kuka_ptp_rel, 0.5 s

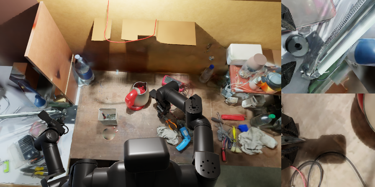R joints -66 -14 97 -48 -91 70 -11, 396 -172 11, -14 -10 -98, 57 -82 0, 26. L joints 8 31 25 -91 70 52 44, 366 568 63, 35 35 -87, 71 -70 0, 68. Camera 39 19 1462, 34 -2 -94, -4 -100 1

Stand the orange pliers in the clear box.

R: PTP_REL {A1 -0.05, A2 -0.16, A3 -0.48, A4 -0.41, A5 -0.64, A6 0.13, A7 -1.42}
R: GRIP(0.0)
